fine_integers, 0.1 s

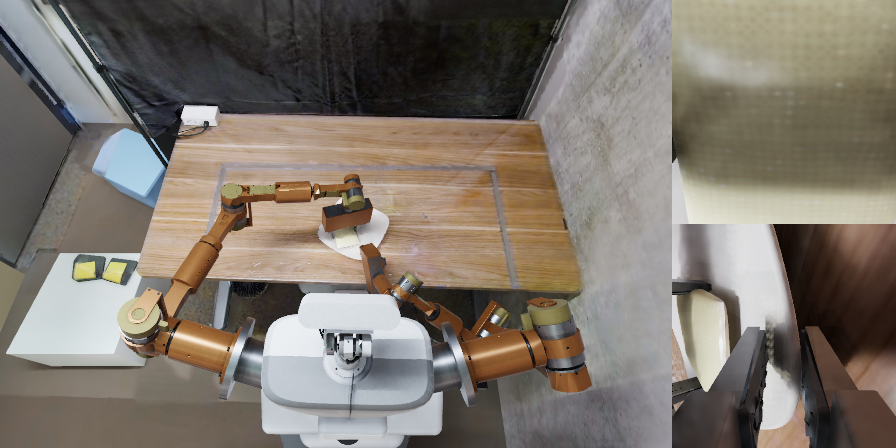R 371 -50 25, 73 26 -63, -60 -21 -77, 10. L 462 16 23, -8 7 -99, 32 -94 -9, 71. Camera -181 9 1252, 48 3 -88, 3 -100 -1
37075,-5035,2486,-19124,13534,-6387,994,46182,1624,2255,-30178,-4997,977,7083

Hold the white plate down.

37325,-5420,2476,-19115,13577,-6449,506,46469,2429,2278,-30004,-5076,1062,6649
